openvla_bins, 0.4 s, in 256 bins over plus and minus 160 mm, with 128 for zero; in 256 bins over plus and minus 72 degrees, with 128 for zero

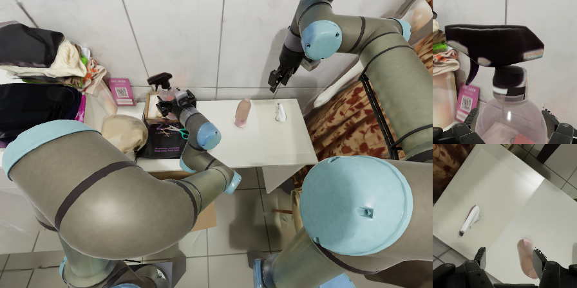R 241 -226 711, -3 46 88, -78 54 -31, 62. L -195 -203 740, -56 -61 56, 82 -49 29, 79. Camera 806, 3 -46 -89

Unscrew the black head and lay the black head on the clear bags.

45 148 98 129 117 106 180 203 164 137 127 149 168 116
